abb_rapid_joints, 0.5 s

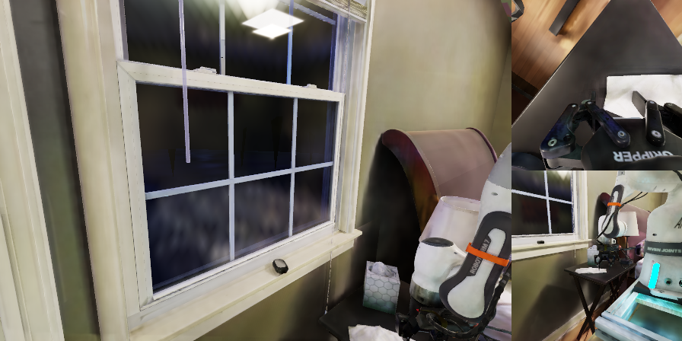R joints -55 35 12 -140 -45 172 49, 367 -242 19, 0 1 -100, 77 64 1, 66. Camera 224 542 680, 74 -65 -20, -66 -75 1
MoveAbsJ [-54.5,34.7,12.5,-139.5,-44.8,171.7,49.5], vmax, fine, tool0;
g_MoveTo 66.5;

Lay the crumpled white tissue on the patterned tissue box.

MoveAbsJ [-52.7,35.4,11.0,-138.5,-44.9,171.7,51.0], vmax, fine, tool0;
g_MoveTo 3.9;
